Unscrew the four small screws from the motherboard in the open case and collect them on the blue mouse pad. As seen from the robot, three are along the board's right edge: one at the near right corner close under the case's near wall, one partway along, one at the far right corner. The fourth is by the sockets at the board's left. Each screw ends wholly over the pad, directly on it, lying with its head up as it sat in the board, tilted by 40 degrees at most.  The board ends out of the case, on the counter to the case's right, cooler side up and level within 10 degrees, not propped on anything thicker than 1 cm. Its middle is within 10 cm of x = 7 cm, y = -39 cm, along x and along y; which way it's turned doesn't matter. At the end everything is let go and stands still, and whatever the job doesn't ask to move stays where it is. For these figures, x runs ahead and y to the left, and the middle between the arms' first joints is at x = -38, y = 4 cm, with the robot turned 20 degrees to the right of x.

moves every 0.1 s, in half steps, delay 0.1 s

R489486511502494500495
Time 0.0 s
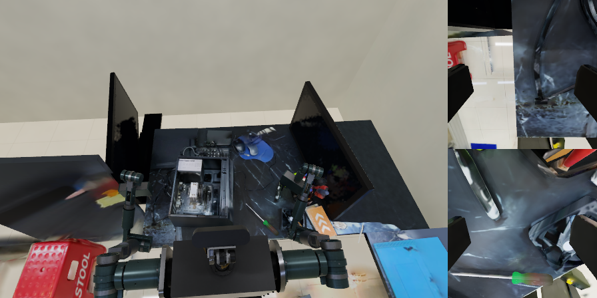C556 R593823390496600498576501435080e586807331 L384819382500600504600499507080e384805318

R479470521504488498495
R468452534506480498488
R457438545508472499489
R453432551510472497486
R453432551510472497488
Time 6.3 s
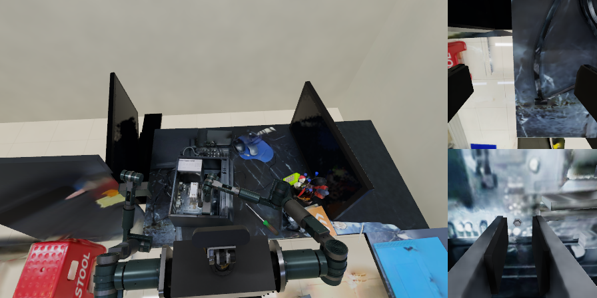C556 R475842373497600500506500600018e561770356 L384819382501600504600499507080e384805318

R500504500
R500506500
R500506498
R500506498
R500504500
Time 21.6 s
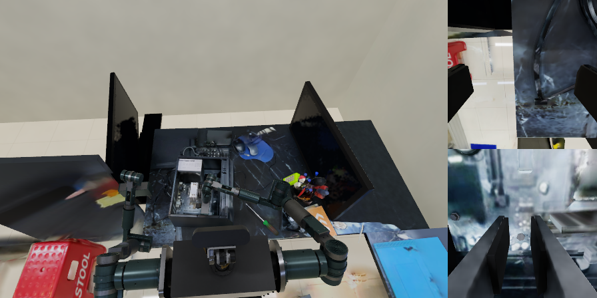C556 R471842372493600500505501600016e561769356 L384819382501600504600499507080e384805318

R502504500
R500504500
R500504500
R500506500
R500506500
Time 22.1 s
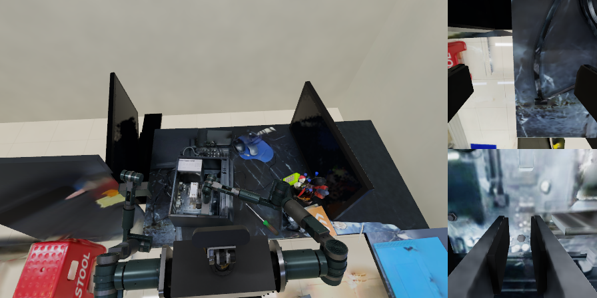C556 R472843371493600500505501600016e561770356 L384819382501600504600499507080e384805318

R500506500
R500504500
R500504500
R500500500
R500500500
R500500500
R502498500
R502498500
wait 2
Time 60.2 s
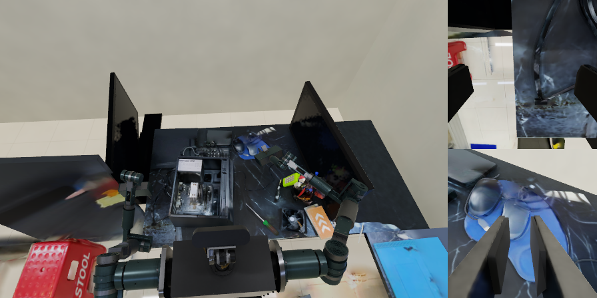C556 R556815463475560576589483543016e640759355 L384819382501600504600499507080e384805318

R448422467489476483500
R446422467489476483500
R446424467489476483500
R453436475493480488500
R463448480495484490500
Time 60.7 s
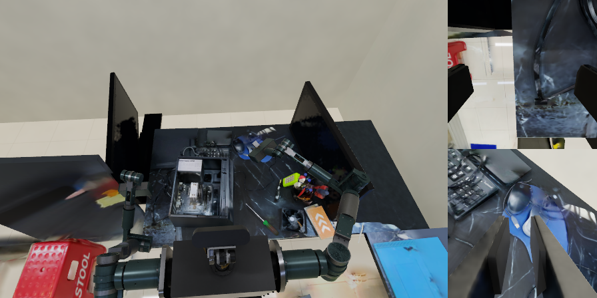C556 R542796454470573561574476563016e635745362 L384819382501600504600499507080e384805318

R475464484495488492500
R483476491496492496500
R492488496
R498496500
hold
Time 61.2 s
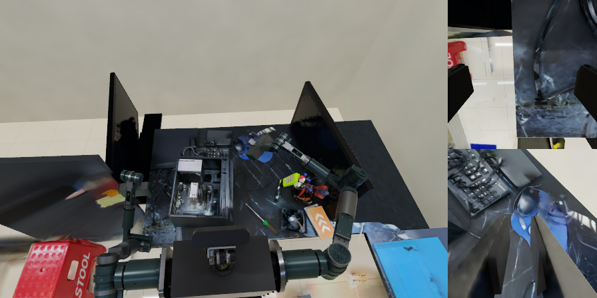C556 R537789451470577556567475570016e631741365 L384819382501600504600499507080e384805318

hold
R490498497498498498500e488500505
R464500496497494492500e461502518
R431502490491488485500e424506529
R401502474485482483500e394508533
R375502450481476481500e370508532
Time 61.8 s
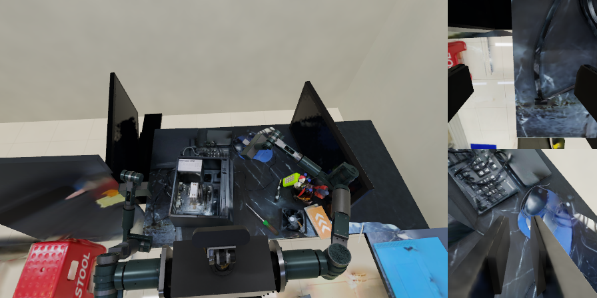C556 R527790449473582550560474575016e619741368 L384819382501600504600499507080e384805318

R361506423475470478500e350506523
R358506399469466478500e341502508
R361504377467462480500e344500494
R376500364467462482500e359498481
R398498367471466484500e379494474
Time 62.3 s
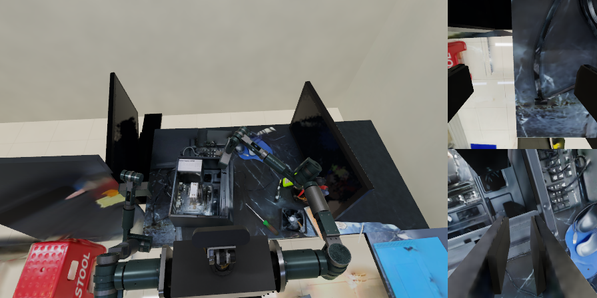C556 R493792424482597518529487595016e582742371 L384819382501600504600499507080e384805318

R427498393477472490500e411496476
R458498433486482495500e449498483
R484498475496494498500e480498493
R496498496
hold
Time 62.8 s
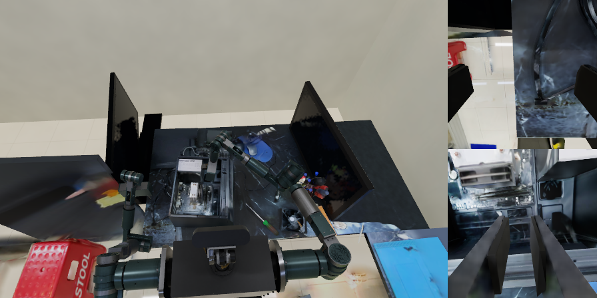C556 R480791405487599502512500599016e563742367 L384819382501600504600499507080e384805318

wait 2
R494528506498502502500e494512496
R483598521e483542487
R478674527498502502500e472572474
R485712511e468584464
R498700494498498496500e470576462
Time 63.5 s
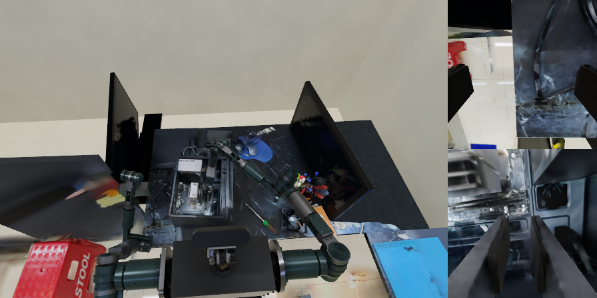C556 R477817410485599502514500599016e560750364 L384819382501600504600499507080e384805318

R503634486e478548471
R501550488e493518490
R500508496
hold
hold
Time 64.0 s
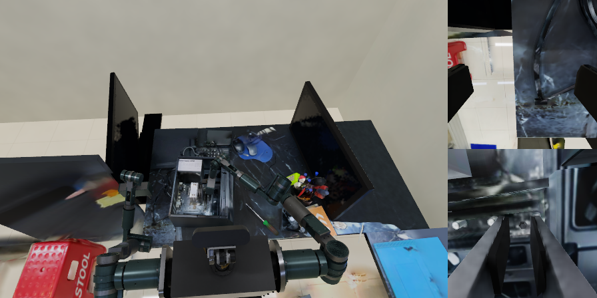C556 R477841408487599500512501599016e556760359 L384819382501600504600499507080e384805318

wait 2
R498502500
R498504502
R498504502
R498504502
R498504502
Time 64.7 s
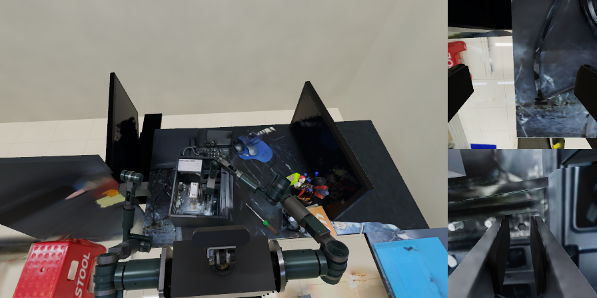C556 R477842408487599500513501599016e555760358 L384819382501600504600499507080e384805318

R498504502
hold
R498502500
R500504500
R500506500
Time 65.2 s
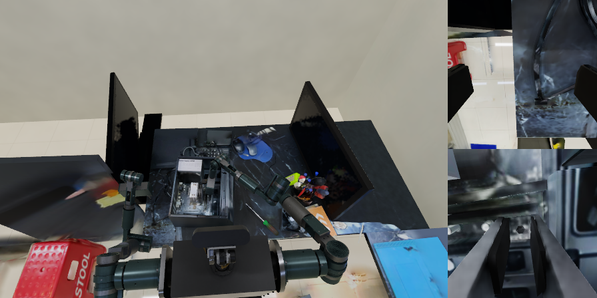C556 R476843409487599500513501599016e555760358 L384819382501600504600499507080e384805318

R500506500
R500506500
R500506500
R500500500
R500500500
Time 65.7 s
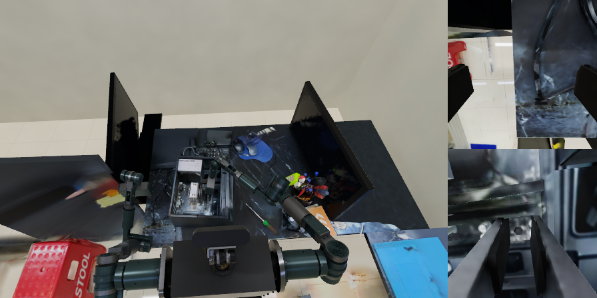C556 R476843409487599501513501599016e554760358 L384819382501600504600499507080e384805318

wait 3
R500494500
R500488500
R502488498
R504490496
R504496498
hold
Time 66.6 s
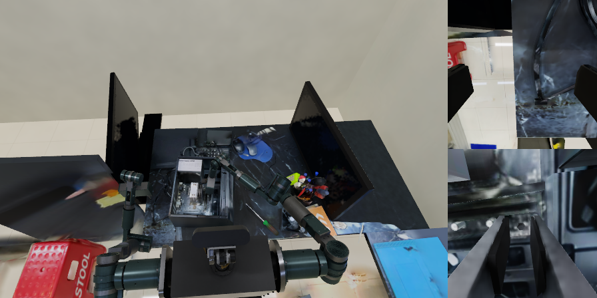C556 R477841408487599501512501599016e556760359 L384819382501600504600499507080e384805318

hold
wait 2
R498502500
R498504500
R500504500
R498504500
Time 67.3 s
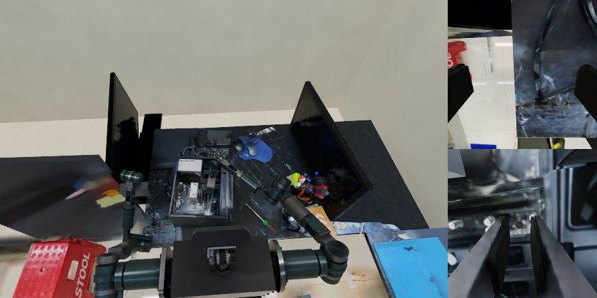C556 R477841409487599501513501599016e556760359 L384819382501600504600499507080e384805318

R498504500
R496504500
R498506500
R498504500
R498504500
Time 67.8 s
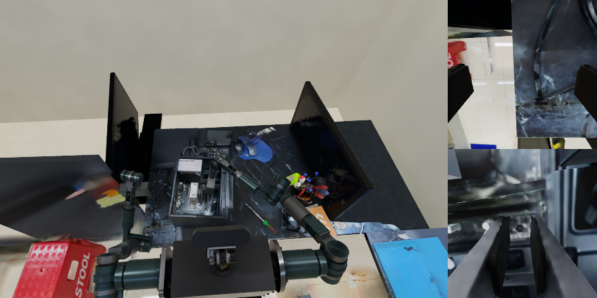C556 R477842409487599501513501599016e555760358 L384819382501600504600499507080e384805318

R500504500
R500506500
R500504500
R500504500
R500500500
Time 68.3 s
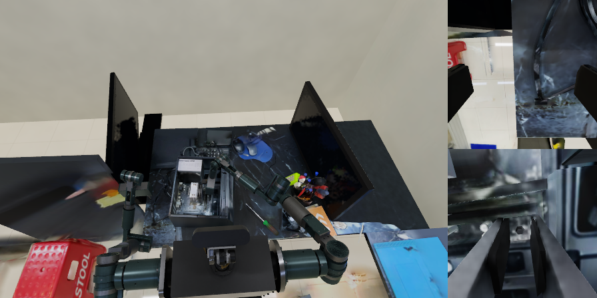C556 R477843409487599501513501599016e555760358 L384819382501600504600499507080e384805318

R500500500
hold
R500500500
R500498500
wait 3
R498498500500514500500
R498498502500528500500
R498500500500520500500
R498500500500506500495
R498500500500502500495
R500500500500500500493
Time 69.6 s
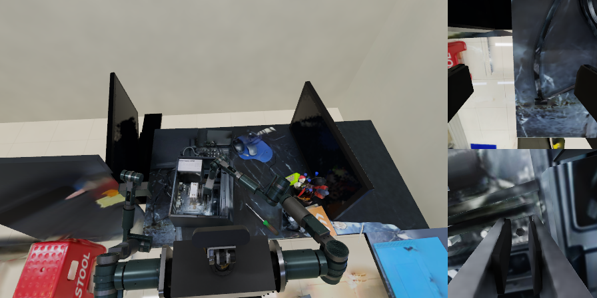C556 R476843409487599503526501597013e555761358 L384819382501600504600499507080e384805318

R500500500500500500495
R500500500500500500495
R500500500500500500495
hold
hold
